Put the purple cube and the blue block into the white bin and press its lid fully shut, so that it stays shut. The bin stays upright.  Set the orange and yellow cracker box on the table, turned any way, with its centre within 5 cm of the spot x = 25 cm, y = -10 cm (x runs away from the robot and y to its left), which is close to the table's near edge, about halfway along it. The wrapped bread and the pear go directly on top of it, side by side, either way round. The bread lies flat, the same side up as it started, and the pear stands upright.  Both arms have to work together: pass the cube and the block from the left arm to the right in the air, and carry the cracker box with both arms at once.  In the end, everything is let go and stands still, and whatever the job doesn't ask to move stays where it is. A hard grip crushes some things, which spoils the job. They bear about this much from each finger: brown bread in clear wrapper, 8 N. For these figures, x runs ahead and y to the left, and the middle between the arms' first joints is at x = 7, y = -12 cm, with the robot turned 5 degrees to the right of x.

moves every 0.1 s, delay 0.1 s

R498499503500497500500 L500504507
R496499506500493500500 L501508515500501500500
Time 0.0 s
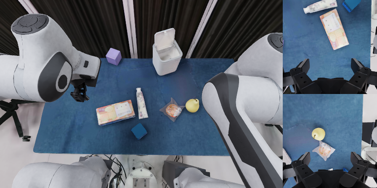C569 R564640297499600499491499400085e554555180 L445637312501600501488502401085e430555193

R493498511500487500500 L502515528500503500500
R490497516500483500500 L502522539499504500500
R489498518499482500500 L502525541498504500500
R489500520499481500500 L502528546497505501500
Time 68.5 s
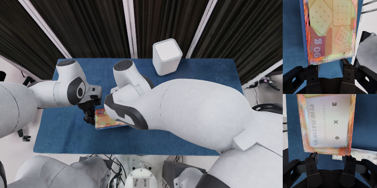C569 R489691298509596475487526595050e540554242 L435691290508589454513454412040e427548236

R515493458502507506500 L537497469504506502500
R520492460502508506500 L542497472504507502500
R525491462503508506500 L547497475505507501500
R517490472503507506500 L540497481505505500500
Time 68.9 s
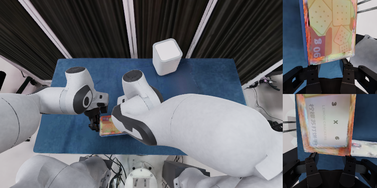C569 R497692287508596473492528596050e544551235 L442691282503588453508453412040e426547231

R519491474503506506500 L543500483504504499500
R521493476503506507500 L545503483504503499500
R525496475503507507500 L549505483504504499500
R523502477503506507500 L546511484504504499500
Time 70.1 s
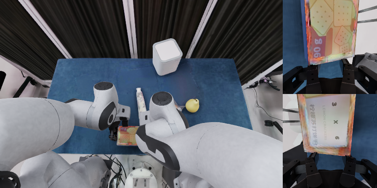C569 R517700272504597474502525597050e550548224 L462701272500589455501455411040e433547237

R487513503501501505500 L510516501
R487512504501501505500 L510515502
R487509504501500505500 L510512502
R487509504501500505500 L510512503
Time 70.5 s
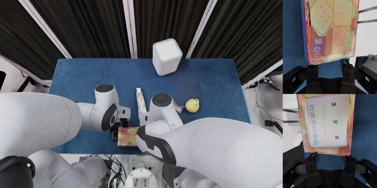C569 R517704272504597474502526597050e548549228 L462705271501589455501455411040e437548242

R487509504501501505500 L510513503
R487508504501501505500 L510511503
R487506504501501505500 L510509503
R487503504501500504500 L510507503
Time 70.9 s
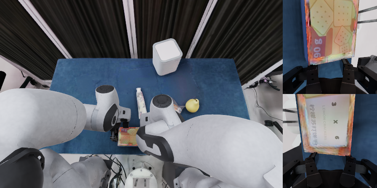C569 R517706272503597474502526597050e547549231 L462707271501589455501455411040e439549244

R487503504501500504500 L510505503
R488503504501500504500 L510504503
R488503504501500504500 L510504503
R488503504501500504500 L510504503
R488503504501500504500 L510504503
R488503504501500504500 L510504503
R493502503501500504500 L505503502
R498501502501500504500 L499502502
R503500501501500504500 L494501501
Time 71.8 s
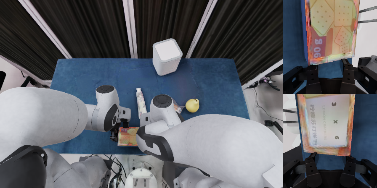C569 R517706272503597474502526597050e547549231 L462707271501589455501455411040e440549245

R508499500501500504500 L489499501
R510499500501501504500 L486499501
R511498499501501504500 L485498500
R510498498501501503500 L486498499
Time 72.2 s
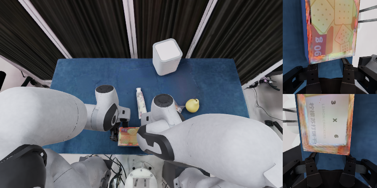C569 R518706272503597474501526597050e547549231 L461707272501589455501455411040e440549245

R508498497501501503500 L489498498
R506489496501500503500 L489489499
R506481496502500503500 L488481500
R507464496501500503500 L482466505
